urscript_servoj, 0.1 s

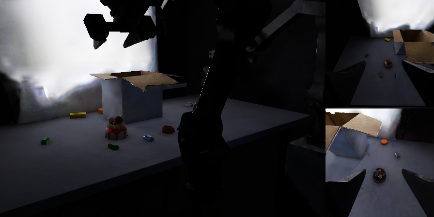R joints 0 91 54 -3 -10 -7, 436 -221 130, 76 17 -63, 21 -98 -1, 86. L joints 0 69 73 -44 0 0, 347 251 289, 77 1 -64, 1 -100 0, 85. Camera -427 708 330, 75 -62 -23, -63 -77 0
servoj([-0.0017, 1.5804, 0.9385, -0.0580, -0.1677, -0.1253]) # right
rq_move(0) # right
servoj([0.0004, 1.2015, 1.2805, -0.7752, -0.0079, -0.0068]) # left
rq_move(2) # left

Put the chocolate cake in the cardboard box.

servoj([0.0056, 1.6564, 0.8726, 0.0867, -0.1927, -0.1521]) # right
